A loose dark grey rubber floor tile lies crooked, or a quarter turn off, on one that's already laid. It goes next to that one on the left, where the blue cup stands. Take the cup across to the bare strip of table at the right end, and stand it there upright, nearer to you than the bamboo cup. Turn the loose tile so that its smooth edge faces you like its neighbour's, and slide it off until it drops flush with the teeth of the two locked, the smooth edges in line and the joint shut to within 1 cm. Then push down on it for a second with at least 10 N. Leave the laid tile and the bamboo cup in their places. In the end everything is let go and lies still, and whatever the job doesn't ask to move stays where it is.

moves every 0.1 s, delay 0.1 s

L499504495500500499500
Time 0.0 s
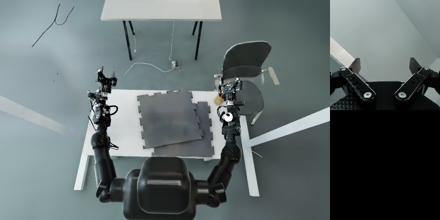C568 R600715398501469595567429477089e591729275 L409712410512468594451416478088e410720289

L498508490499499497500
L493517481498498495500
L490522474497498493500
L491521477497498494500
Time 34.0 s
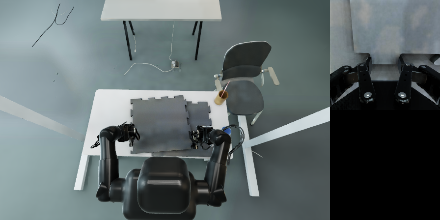C568 R552825310491600500490499599049e571702292 L430824315486599499490500599048e428702297

R473495501501502504490 L472501500499500501490
R473494502501501504490 L472502500499501501490
R472494502501501505490 L472502500
R473495502501501505490 L472503500
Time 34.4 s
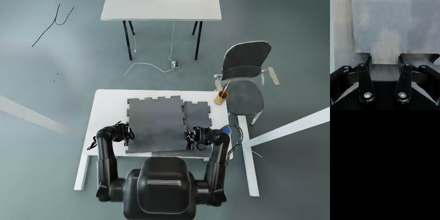C568 R543824309486599499492500600049e569702293 L421825316486599499492500600048e424703296

R472495502501502505490 L471503500499500502490
R471495501501502505490 L469502500
R467495500501502506490 L466502499499500503490
R469497500501502506490 L468501500499501503490
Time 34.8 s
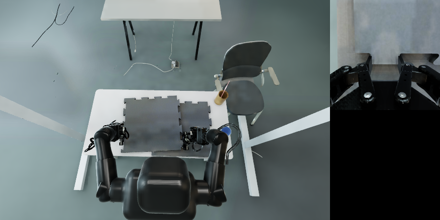C568 R532822308480598500494499600049e568703293 L411826317486599498493501600048e420704296

R471498500501502506490e500508500 L469500501
R470498500501501506490e500509500 L467499501500501502490
R469498500500502506490 L467499500
R470499500500502505490 L468499501500500503490
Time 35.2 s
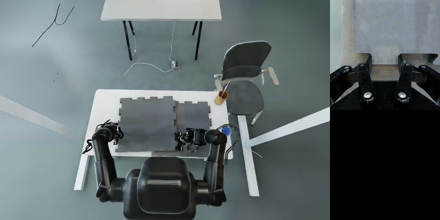C568 R521822307473596500496499600049e566705293 L400827318484599499496501600048e416706294

R470500500501502505490 L467498501499500503490
R470500499501502505490 L468498500
R471500498501502505490 L468498498500500503490
R472499497501502505490e499513499 L469499496
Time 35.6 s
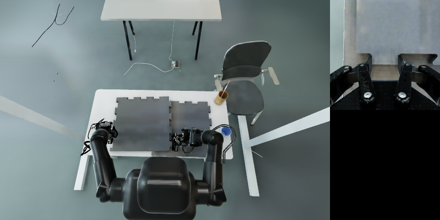C568 R509822305467594501499499600049e563709294 L389826320482598499498501600048e413708293

R474499496500501505490e501514498 L471499495499501502490
R475500495500501505490 L472498495
R476500495500502504490 L473498494500500502490
R475500494500502504490 L472498493
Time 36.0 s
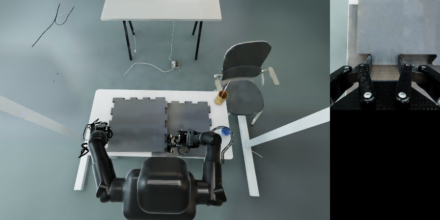C568 R500822303462592502500498600049e562713293 L379826319481598500500500600048e409710291

R476499494500501504490 L473498493499500503490
R477499495501501504490e498513497 L474498494
R478499496501501504490e500515496 L474498494
R478500495500501504490 L474498493
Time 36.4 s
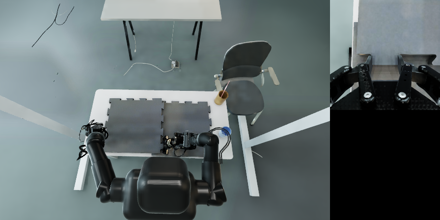C568 R491822301458591502501498600049e560717293 L371826318480598500500500600048e406713289

R479500496500501504490 L475498493500500503490
R480499496500501504490 L476498493
R483499498500501503490 L479498495
R485499499500501503490 L481497495
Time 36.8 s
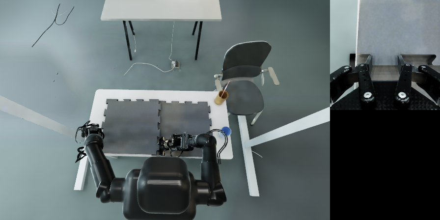C568 R484823299454589502502498600049e558721292 L364827317479598500501500600048e404715287

R491498500e503510496 L486497496
R492498500e505510496 L488498496
R492499500 L488498496
R491499500500501502490 L487498496
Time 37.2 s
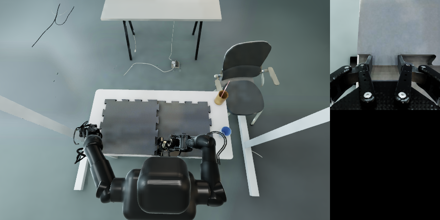C568 R480823298453588503502498600049e558724291 L361826316479598500501500600048e403716286

R491499501 L487497495
R492499501500500502490 L487497496
R492498501e502508497 L488497496
R494498501e503507497 L490498497
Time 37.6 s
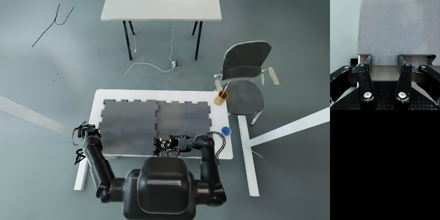C568 R478823297451587502502499600049e557725290 L358826315479598500501500600048e402718285

R497499501 L493498497
R499499502 L495498498
R499499502 L494498498
R499499502 L494498498
R498499502 L495498498
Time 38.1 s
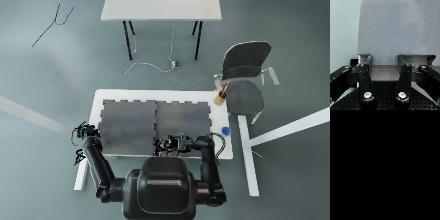C568 R477823297451587502502498600049e557727290 L357826315479598500501500600047e401718284

R499499502 L495498498
R499499502 L494498498
R496499503 L493498497
R494499504 L491498496
R493499504 L490498496
R492498505 L490498495
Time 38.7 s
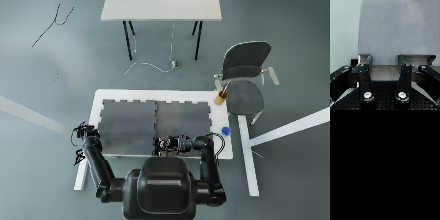C568 R476823297451587502502499600049e556727290 L356826315478598501501500600048e401718284

R495501505 L492498495
R497503504e501508496 L495499496
R498504504e503510496 L496500496
R498504503 L496500496
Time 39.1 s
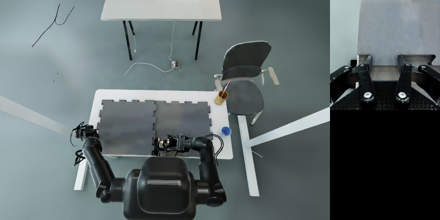C568 R475824298451587502502499600049e555729289 L355826315478598501501500600047e401719284

R498502503501501501528 L497500496499499502530
R498500503501501501528 L497500496499499502530
R499499502501500501524 L498500498499500501524
R503502498500500499507 L501500501500500500506
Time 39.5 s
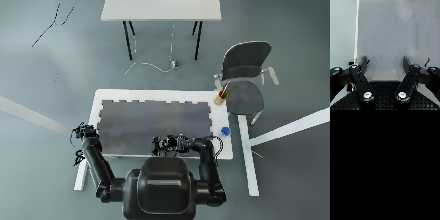C568 R473824299449586504503498600072e555731288 L354826314476597499500501600073e401719284

R504503498
R502502497
R501502498
R501501499
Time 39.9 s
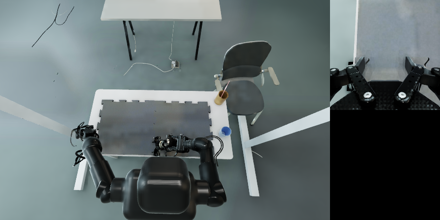C568 R474824299450586504503497600075e556730288 L353826314476597499500501600075e401719284

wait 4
R502496499 L500493500
R504491500 L500485500
R511482502 L507475502
R517476503 L516470503501500499500
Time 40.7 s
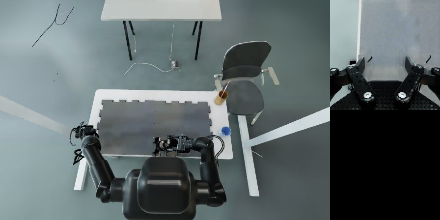C568 R476822298450587503503498600075e558729289 L355823313476597499500502600075e401714285

R522478504 L528479507501500497488
R525481505 L533490508501500498488
R526483505 L536497506500500498493
R529487505 L537498505500500497489
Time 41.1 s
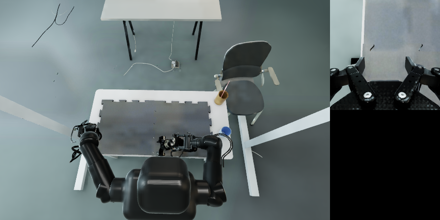C568 R485814298450587503503498600075e568723290 L365816314478598499500501600065e403702288

R531491505 L537499505500501497490
R533494505 L538500505500501498494
R522495504 L525500504
R522496504 L525499504500501498490
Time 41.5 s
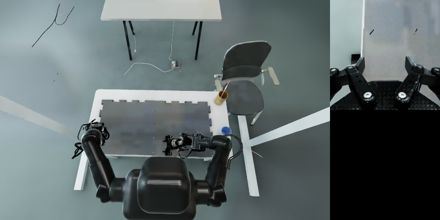C568 R497811299450587503503498600075e578717288 L380816315481598499500501600055e408698291

R527494503 L531499503500500498490
R533495505 L539500505501500497494
R522496504 L525500503
R522496504 L524500503500501499490
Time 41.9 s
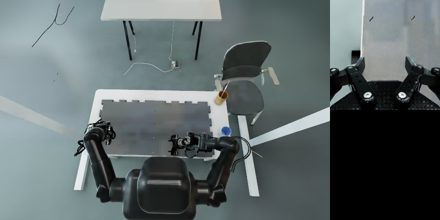C568 R507810300450587503503498600075e586713285 L392816316484599499500501600046e412696292

R527494502 L531500503500500499490
R533494505 L539501505500501497494
R521496504 L524500503
R517496504 L524500502500501499490
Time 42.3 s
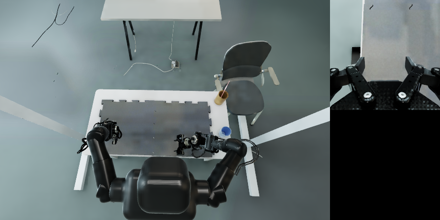C568 R518808300450587503503498600075e592709281 L404816317486599499500501600037e416695294

R519496502 L531500502500500499490
R523496503 L538500504500501497494
R515497503 L524500503
R509497503 L524500502500501499490
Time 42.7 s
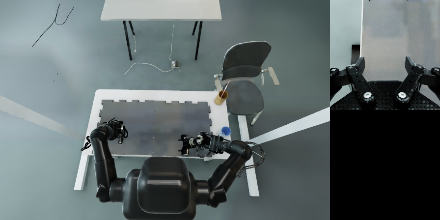C568 R525807300450587503503498600075e596707278 L415816318488599500500501600027e421694295

R506498502 L531501502499500499490
R508498502 L538501504500501498494e510504503
R505499502 L524500503e504503501
R502499502 L523501501500500498491
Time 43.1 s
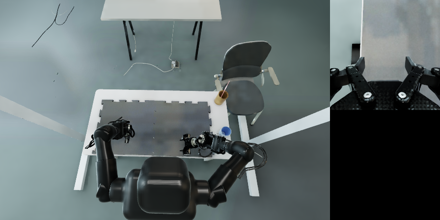C568 R528806300450587503503498600075e598706277 L428816319490600500501500600018e425695296

L530503501499500498491
L537503503
L523502502
L519505501500500499500
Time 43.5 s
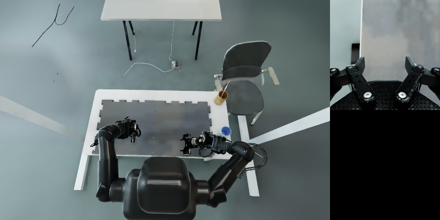C568 R528806301450587503504498600075e598705277 L439817320492600499501501600008e430697297

L519508501
L520509500
L516508500
L513506500
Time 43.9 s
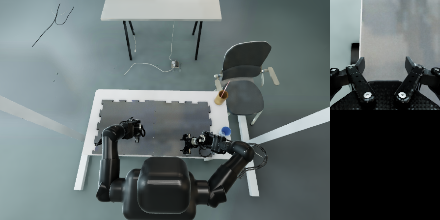C568 R528806301450587504503498600075e598705277 L446819320493600499500501600008e434700298

L510504500500501499500e500507500
L507504500e498507500
L504505499
L504505500
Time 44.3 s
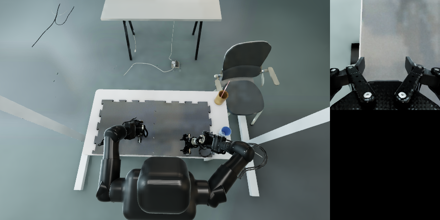C568 R528806301450587504503498600075e598705277 L450821320494600500501501600008e435702298

L507505500
L507505499
L504504499
L502502499
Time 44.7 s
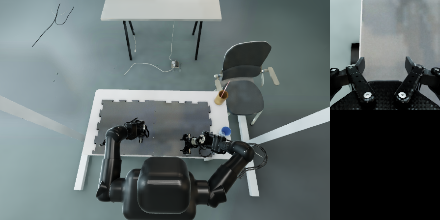C568 R528806301450587504503498600075e598705277 L453822320493600500501500600008e437704298

L500501500
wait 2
L500502499
L500504500
L500504500
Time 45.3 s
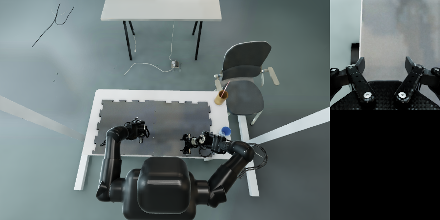C568 R528806301450587504503498600075e598705277 L453823320493600499501501600008e437705298

L500504500
L500504500
L500504500
L500500500
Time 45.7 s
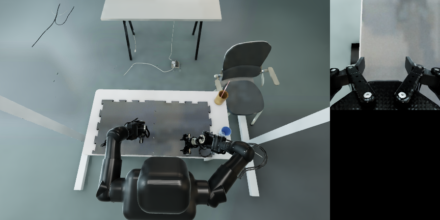C568 R528806301450587504503498600075e598705277 L453824320494600499501501600008e437706298

hold
L500499500
hold
hold
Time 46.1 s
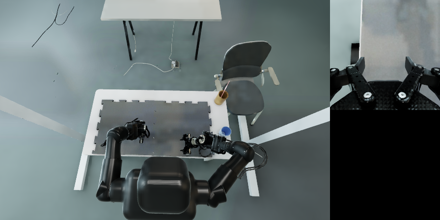C568 R528806301450587504503498600075e598705277 L453824320493600499501501600008e437706298

L499501500
L500501500
L500502501
L500502501
L500502501
L500502501
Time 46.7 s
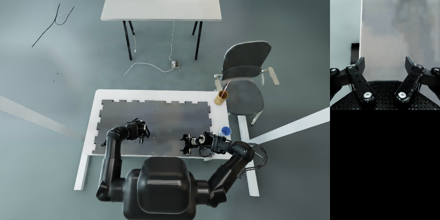C568 R528806301450587504503498600075e598705277 L453824320493600499501501600008e437705298

L500502501
L500502501
L500502501
L500502501
L500502501
L500502501
L500502501
L500502501
L500502501
L500502501
L500502501
L500502501
L500502501
L500502501
L497489500
L494475498
L482461497
L473455496
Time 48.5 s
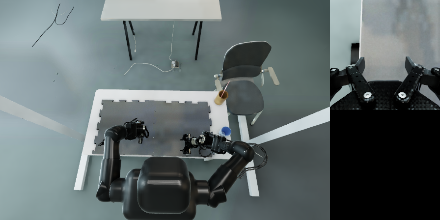C568 R528806301450587504503498600075e598705277 L451818318494600498502502600008e435700297

L473459497
L478466498
L488481500
L496493501
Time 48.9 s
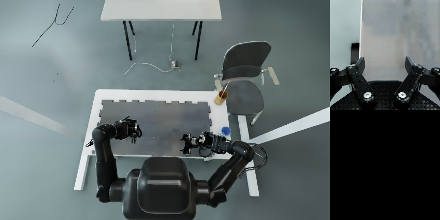C568 R528806301450587504503498600075e598705277 L442804316493600499501501600008e427686295

hold
hold
hold
hold
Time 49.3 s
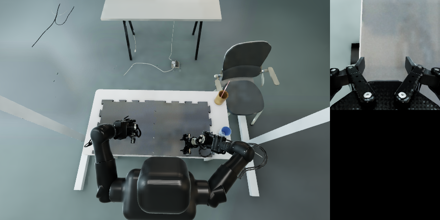C568 R528806301450587504503498600075e598705277 L441803316493600499501501600008e426685294

hold
hold
hold
hold
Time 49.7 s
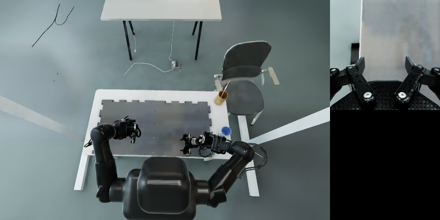C568 R528806301450587504503498600075e598705277 L441803316493600499501501600008e426684294

hold
hold
hold
hold
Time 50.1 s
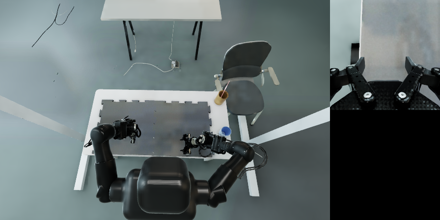C568 R528806301450587504503498600075e598705277 L441803316493600499501501600008e426684294

hold
hold
hold
hold
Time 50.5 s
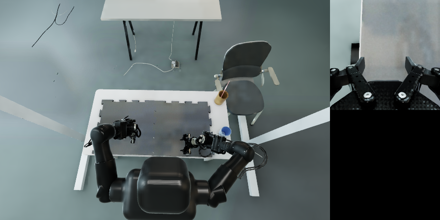C568 R528806301450587504503498600075e598705277 L441803316494600499501501600008e426684294

done
